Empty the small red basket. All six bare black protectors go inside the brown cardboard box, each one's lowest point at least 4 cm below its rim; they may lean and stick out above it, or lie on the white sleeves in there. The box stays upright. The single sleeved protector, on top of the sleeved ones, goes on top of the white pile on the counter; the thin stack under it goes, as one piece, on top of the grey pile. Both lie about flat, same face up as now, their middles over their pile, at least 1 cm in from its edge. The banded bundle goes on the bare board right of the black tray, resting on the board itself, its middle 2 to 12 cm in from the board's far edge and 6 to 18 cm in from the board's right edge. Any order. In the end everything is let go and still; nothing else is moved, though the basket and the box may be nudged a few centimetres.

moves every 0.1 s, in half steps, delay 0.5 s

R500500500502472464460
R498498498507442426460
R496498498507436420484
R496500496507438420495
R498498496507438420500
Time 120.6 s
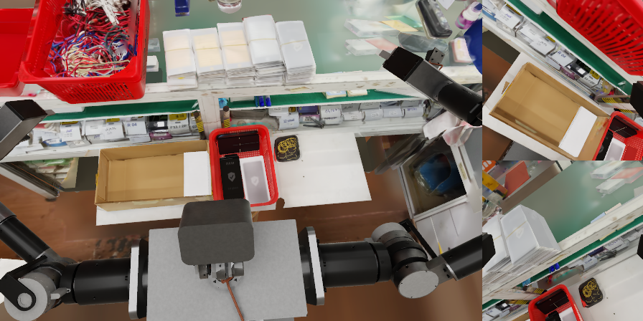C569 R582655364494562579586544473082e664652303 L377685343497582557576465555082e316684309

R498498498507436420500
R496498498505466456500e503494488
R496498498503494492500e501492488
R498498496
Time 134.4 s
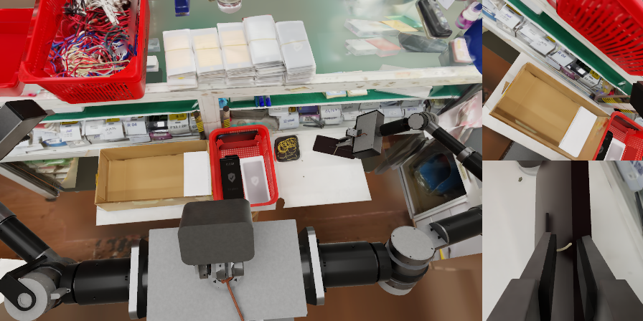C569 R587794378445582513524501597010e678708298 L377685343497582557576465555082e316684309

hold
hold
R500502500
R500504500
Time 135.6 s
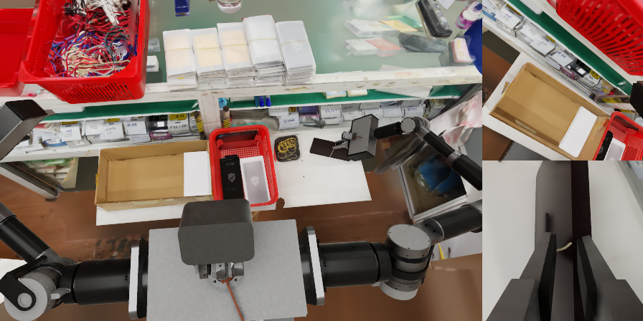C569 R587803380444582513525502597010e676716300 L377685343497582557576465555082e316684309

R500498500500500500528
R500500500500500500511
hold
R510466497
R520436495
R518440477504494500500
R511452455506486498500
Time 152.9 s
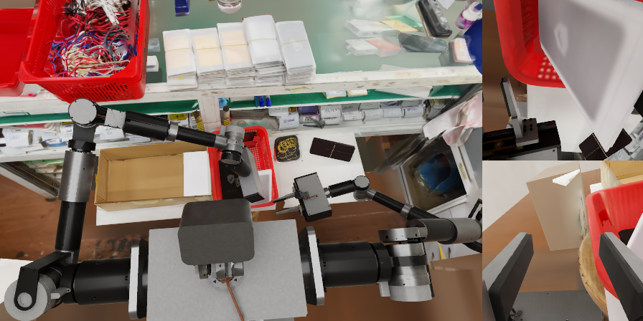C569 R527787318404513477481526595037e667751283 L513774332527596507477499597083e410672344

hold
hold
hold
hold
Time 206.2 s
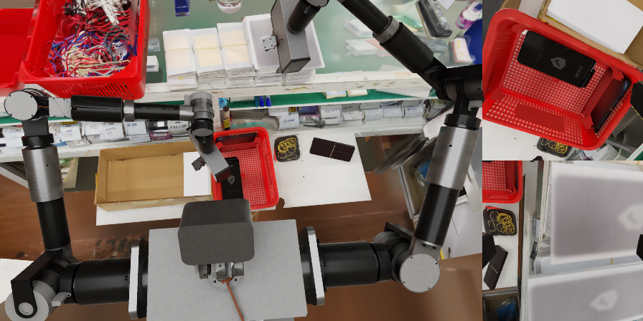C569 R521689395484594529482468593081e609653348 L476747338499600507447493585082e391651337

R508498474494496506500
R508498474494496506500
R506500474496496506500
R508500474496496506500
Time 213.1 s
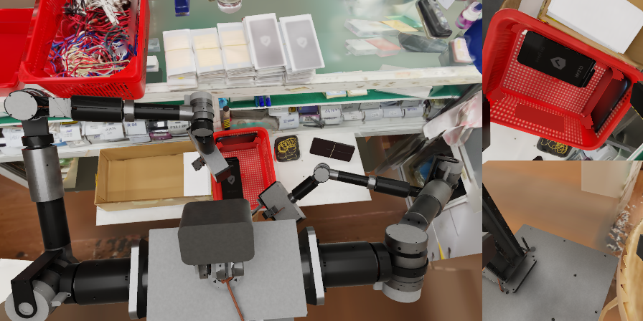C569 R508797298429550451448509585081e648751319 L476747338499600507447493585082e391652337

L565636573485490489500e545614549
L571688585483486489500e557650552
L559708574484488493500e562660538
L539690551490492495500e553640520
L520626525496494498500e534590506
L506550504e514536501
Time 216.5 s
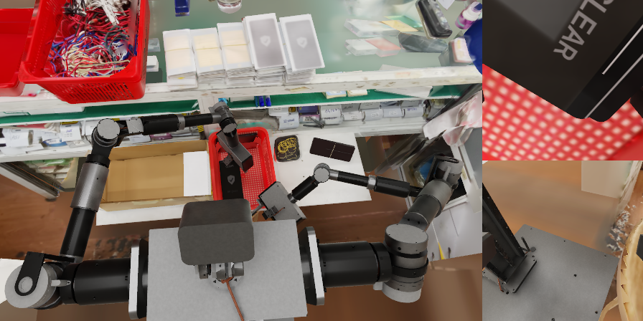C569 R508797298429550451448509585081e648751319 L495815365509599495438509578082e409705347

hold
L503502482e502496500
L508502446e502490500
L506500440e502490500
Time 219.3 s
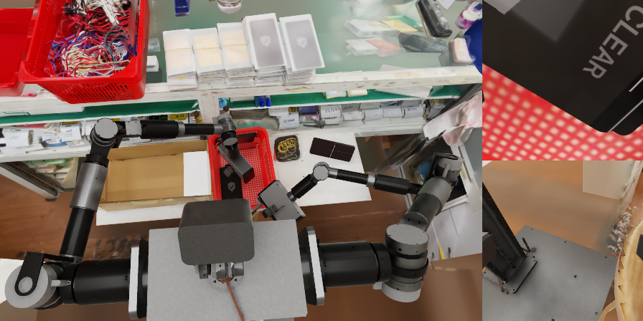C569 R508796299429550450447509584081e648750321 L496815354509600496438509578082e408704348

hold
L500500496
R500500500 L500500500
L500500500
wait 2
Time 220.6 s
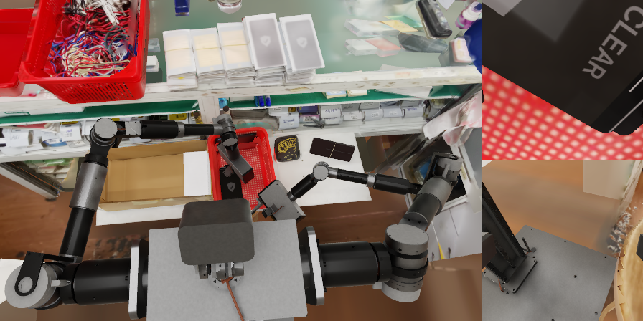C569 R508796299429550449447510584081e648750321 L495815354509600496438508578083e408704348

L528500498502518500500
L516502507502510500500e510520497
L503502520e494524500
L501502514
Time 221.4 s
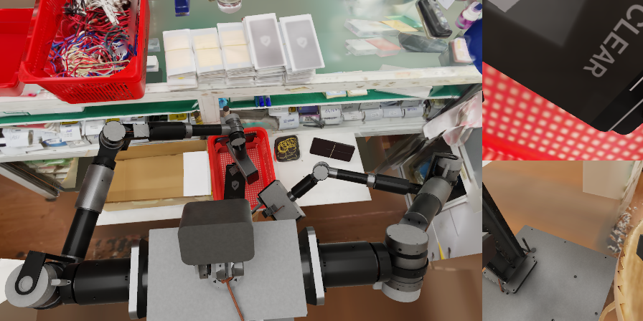C569 R507796299429550450447509584081e648750321 L502814354509600496451507587083e413706347

L488486501502468504500
L488484499502468504500
L488484499500468504500
L488484501500468504500
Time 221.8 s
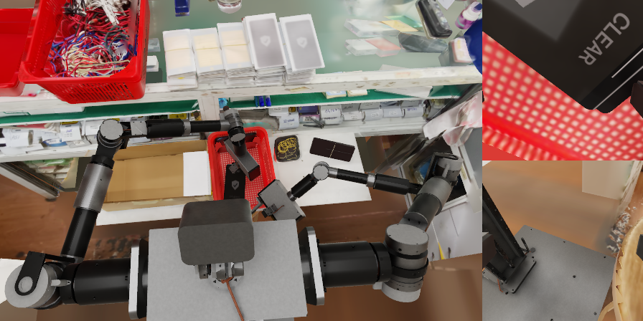C569 R507796299429550450447509584081e648750321 L501809355508600496440508580083e412704347

L490486499502468504500e492492501
L488486499502468504500e492494501
L490484497500468502500
L490484499500468502500
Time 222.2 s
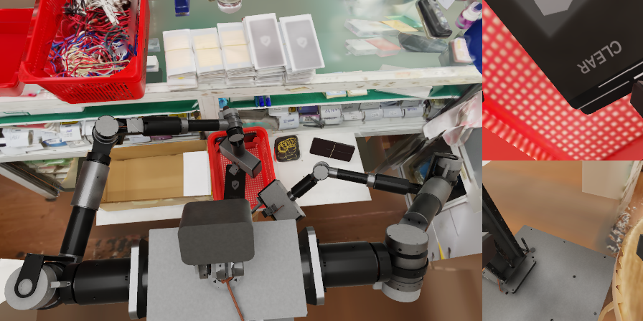C569 R507796299429550450447509584081e648750321 L499805355507600498422506562083e411700347

L490486499500468504500
L488486499502468504500
L488484499502468502500
L488484499500468504500
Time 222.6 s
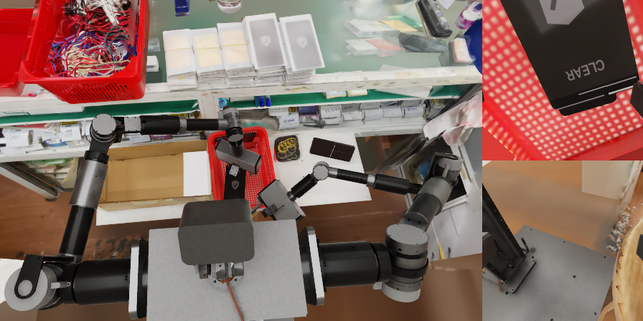C569 R507796299429550450447509584081e648750321 L496802354504600500408504539083e410697347

L494492502500482502500
hold
hold
hold
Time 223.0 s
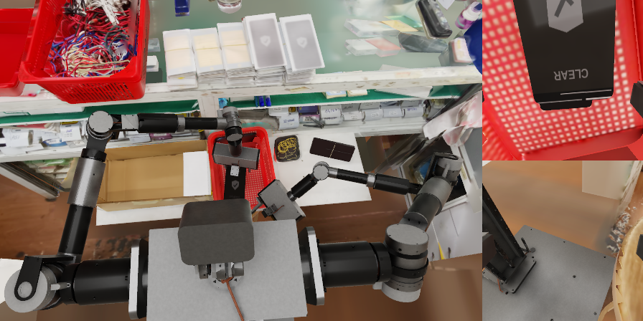C569 R507796299429550450447509584081e648750321 L494799354502600501401501514083e410694347

hold
R512492501498500502500e508496495
R540474503492498505500e536482478
R570448505487496513500e559466460
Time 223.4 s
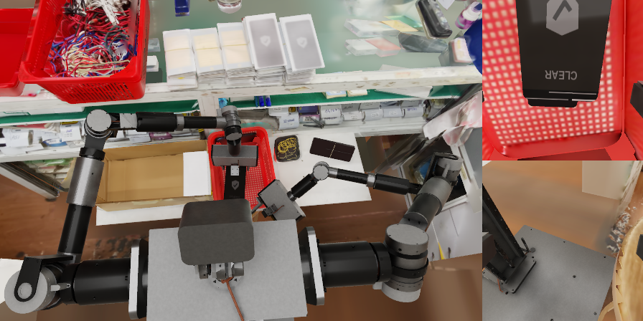C569 R507796299429550450447509584081e649749320 L493798354500600500400500503083e409692347

R588430510487498519500e574452445
R587422514489502521500e574444441
R573426515493504520500e560448448
R545452511495502514500e536466466
R518484505e513486489
R504498500
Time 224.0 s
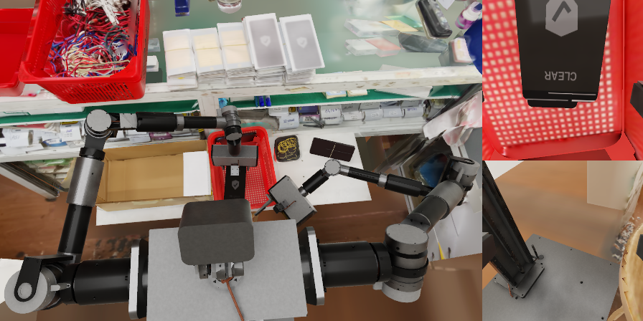C569 R518788300427540445445512583081e656744315 L493798354500600500400500503083e409692347

hold
hold
hold
L500526504e504516500
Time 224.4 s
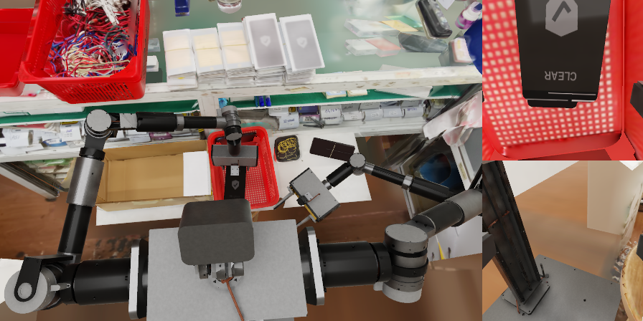C569 R530775302422528444445509583081e667736306 L493798354500600500400500503083e409692347

L497574510e508550501
L494584506498502502500e510558501
L496542498e506530498
L500508496
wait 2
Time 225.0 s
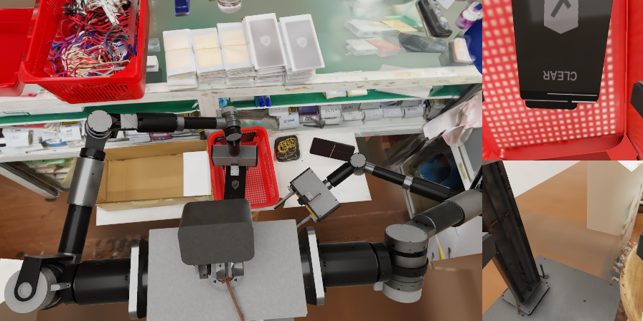C569 R531775303422528444445509583081e667735306 L492802355500600501400500503083e409694347

hold
L504500500e500502500
L508500503e504506498
L508500501e504506498
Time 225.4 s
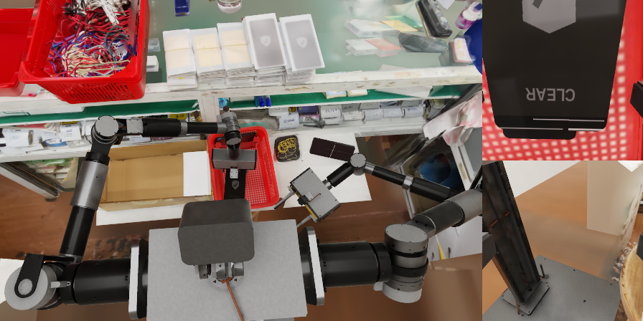C569 R531775303422527444445509583081e667735306 L491810355499600500400499504083e411700347

Le500504500
hold
hold
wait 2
L498510500e498508500
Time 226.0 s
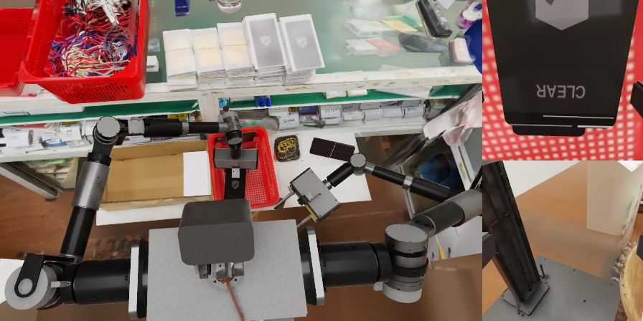C569 R531775303422527444445509583081e667735306 L493810356500600500400500504083e411701347

L494530500e496522500
L494534498e496524500
L496518496e498512500
L500504498
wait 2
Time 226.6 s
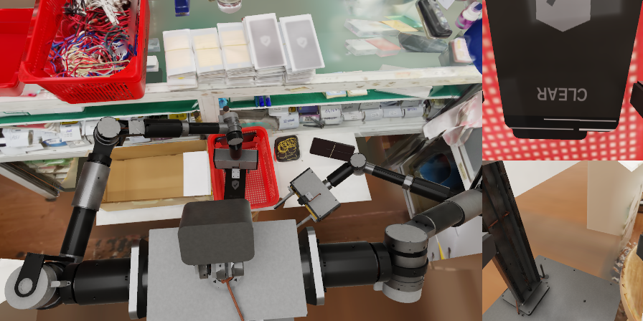C569 R531775303422527444444509583081e667735306 L493812355500600500400500504083e411702347

hold
hold
L500502500
L500504500
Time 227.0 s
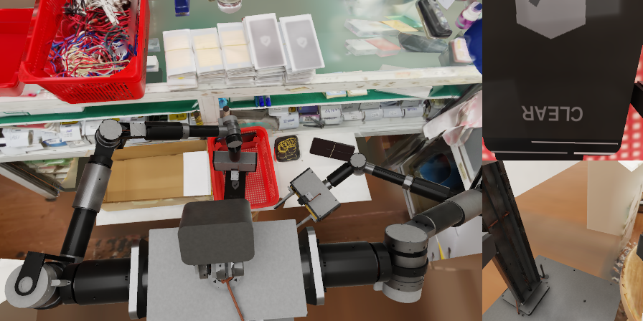C569 R531775303422527444444509583081e667735306 L492815355499600500400499504083e411705347

L500504500
L500504500
hold
L500504500
L500506500e494516500
Le492516499
L502502498
L500504498
L500500500
L500500500
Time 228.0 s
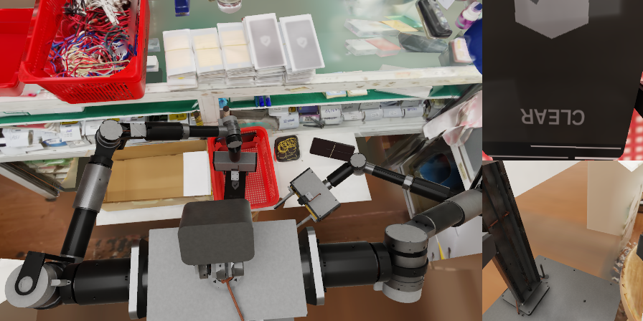C569 R531775303422527444444509583081e667735306 L492816355499600500400499504083e411706347

L500500500
L500496500
hold
L500500500500500500460
L500500500500500500460
L500500500500500500460
L500500500500500500460
L500500500500500500460
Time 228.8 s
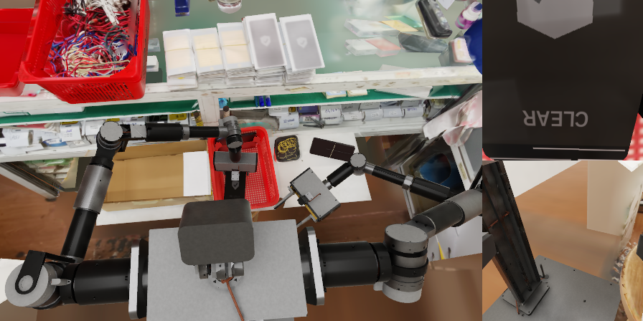C569 R531775303422527444444509583081e667735306 L493816355499600500400499504082e411708347

hold
hold
hold
hold
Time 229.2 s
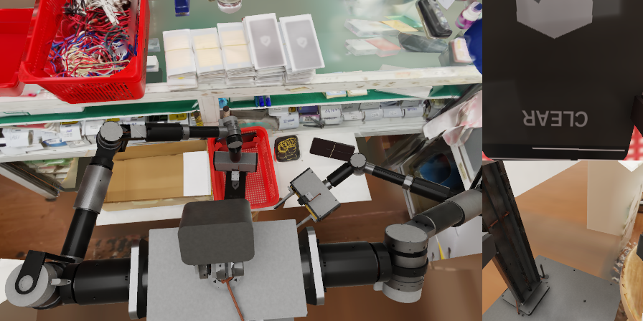C569 R531775303422527444444509583081e667735306 L493816355499600500400499504071e411707347

L500478504
L500456506
L502426504504500500490
L500404500506500500490
L502396500508500499490
L502394502508500499490
L485400487508512501490
L468408472510524501490
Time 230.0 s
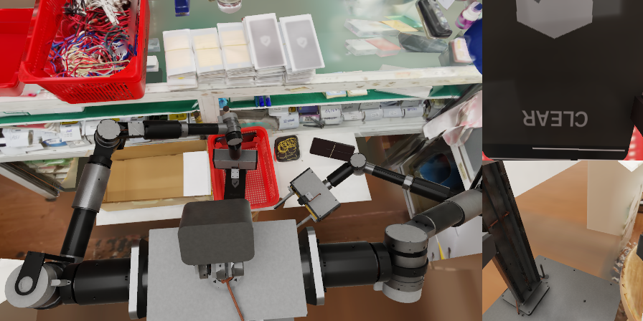C569 R531775303422527444444509583081e667735306 L492810356499600500400499504071e410703347

L479450485506516498490e470472500
L496488500e488500501
hold
hold
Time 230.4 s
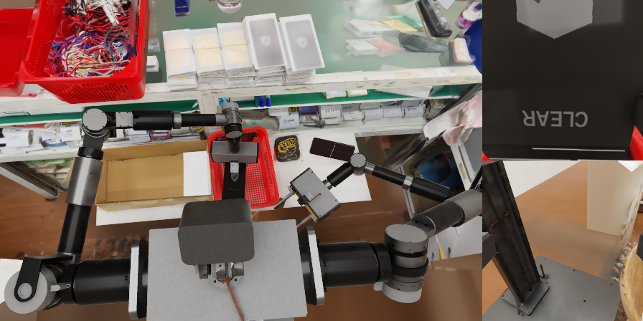C569 R531775303422527444444509583081e667735306 L492788355499600506400499506071e407690348

hold
hold
hold
L496498502e498500500
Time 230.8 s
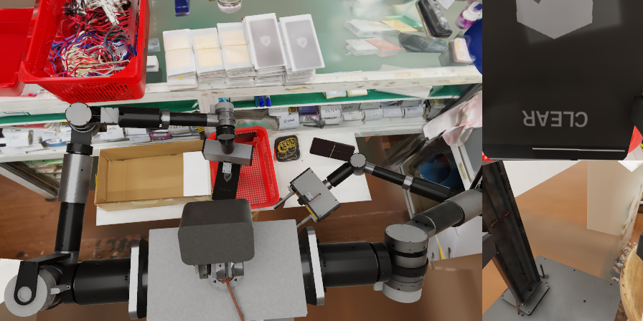C569 R531775303422527444444509583081e667735306 L488779352500600509401498515071e402683347

L484500505500506502490e488500501
L469500510500514502490e474500502
L457500513500518502490e458500501
L443502516500524504490e446502500
L431502517500528504490e434504500
L421502517500532502490e422504497
L415504514500534502490e416504492
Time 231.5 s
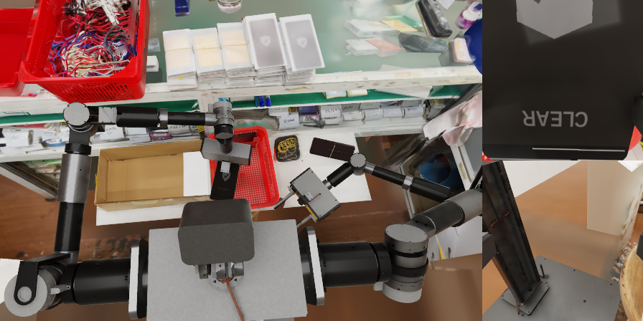C569 R531775302422527444444509583081e667735306 L486779352500600509402498518071e399683348

L411504510500536504490e415506488
L407504506500538504490e411506484
L406504500500540504490e409508478
L408506496500540504490e410508474
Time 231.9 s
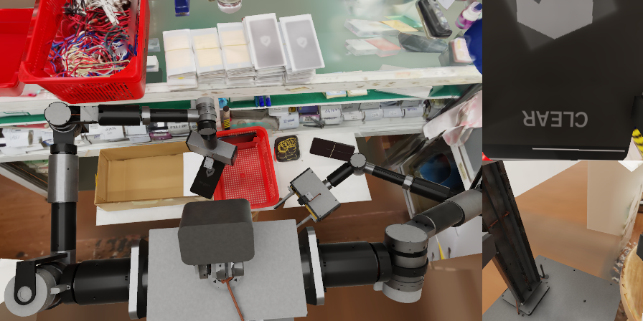C569 R531775302422527444444509583081e667735306 L473779356499600509408496539071e387684347

L412506492500538504490e414510470
L415506486500536504490e416510466
L423504483498534502490e422508463
L429504483498532502490e428508463
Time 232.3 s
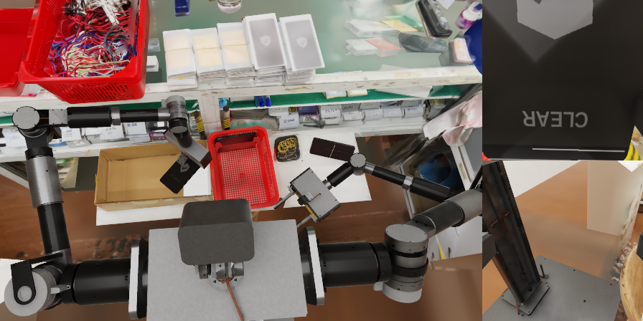C569 R531775302422527444444509583081e667735306 L454780357499600509424493565071e368685344

L439504484500530502490e438510464
L449504483500526502490e450508469
L459504483500518502490e460506473
L471502488500514500490e471504480
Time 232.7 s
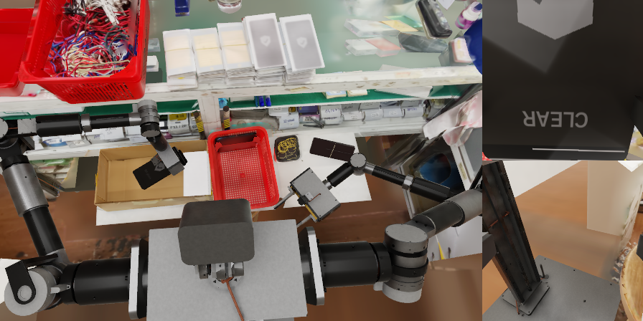C569 R531775302422527444444509583081e667735306 L435781355499600509448492585071e350687338

L484502493500508500490e483502487
L494500498e494502496
hold
hold
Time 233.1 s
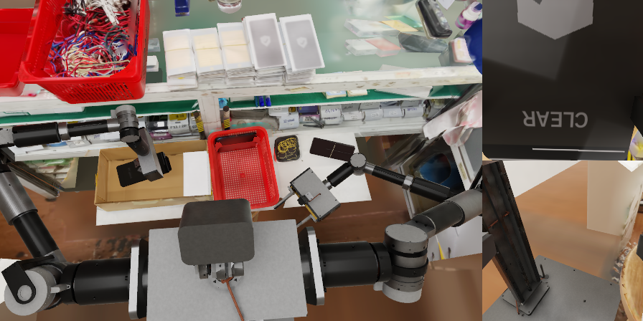C569 R531775302422527444444509583081e667735306 L423782351499600509468491594071e338688331

hold
hold
L500538506496500500490e502522504
L495624512490500497490e509568511
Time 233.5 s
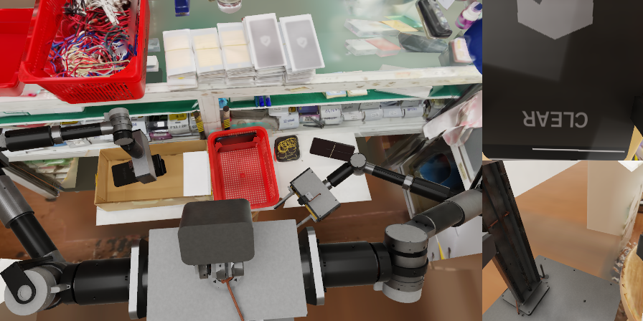C569 R531775302422527444444509583081e667735306 L420782350499600509473491596071e335690329

L484690501484500499490e513602511
L479660487486500501490e512586507
L489570487494500502490e506538502
L498514496
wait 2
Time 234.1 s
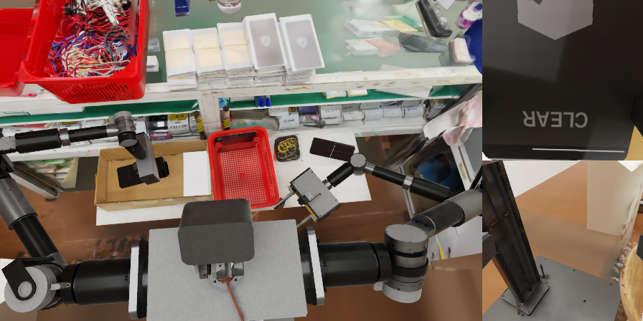C569 R531775302422527444444509583081e667735306 L419799352501600505473496596071e335697330

hold
L500502500
L500504500
L500504500
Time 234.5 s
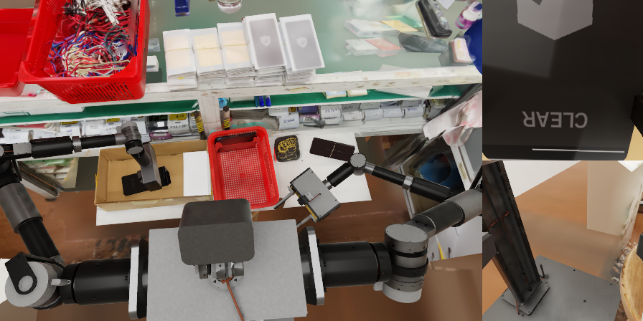C569 R531775302422527444444509583081e667735306 L417814350500600500473500596071e337707330

L500506500
L500506500
L500504498
L500504498
L500506500
L500506500
L500504500
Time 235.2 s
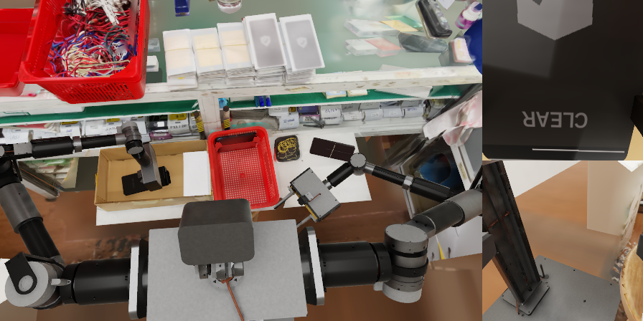C569 R531775302422527444444509583081e667735306 L417815350500600500473500596071e337707330

L500504500e498514496
L500500500
L500500500
hold
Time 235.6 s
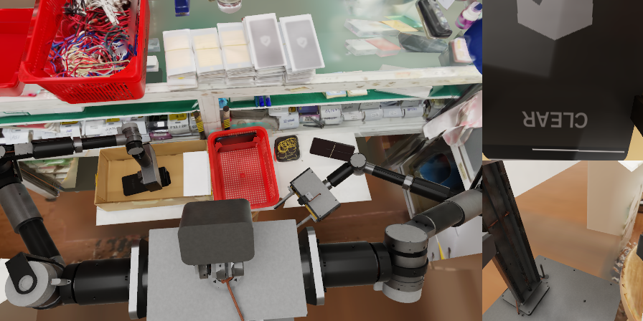C569 R531775302422527444444509583081e667735306 L417816350500600500473500596071e337708330

L500498500
L498496500
hold
hold
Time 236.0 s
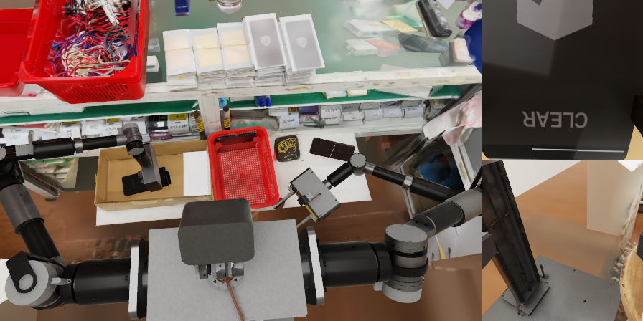C569 R531775302422527444444509583081e667735306 L417816350499600500473499596071e337709330

hold
L500500500500500500514
L500500500500500500512
L500500500500500500506
hold
L500472500
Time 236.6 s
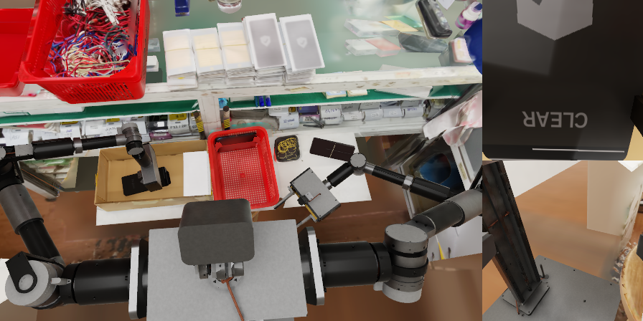C569 R531775302422527444444509583081e667735306 L416816350500600500473499596071e336709330

L500444498
L502422498504500500500
L502410496508500501500
L500406496510500501500
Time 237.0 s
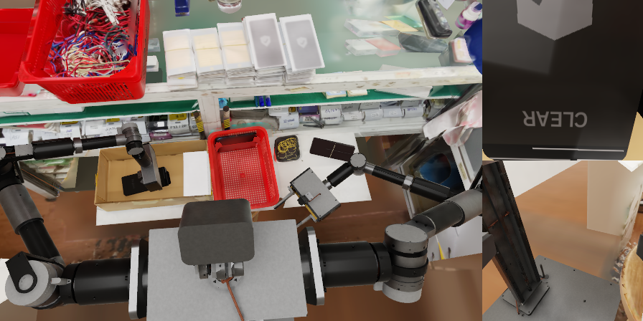C569 R531775302422527444444509583081e667735306 L416816350500600500473499596083e336708330

L500406494508500501500e483468487
L502406494508500501500e485470487
L504408494508500499500
L502446500
